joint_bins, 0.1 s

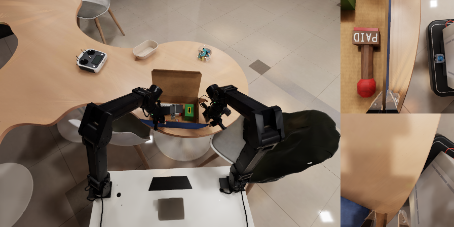R joints 13 98 67 -60 -7 76, 288 -213 58, -8 12 -99, -89 -47 1, 21. L joints -36 111 82 -47 22 60, 310 19 57, -7 -42 -91, -99 12 2, 2. Camera -145 12 875, 53 -3 -85, -5 -100 1

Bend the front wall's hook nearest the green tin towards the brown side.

128 127 128 128 128 129 45 128 128 128 128 128 128 0
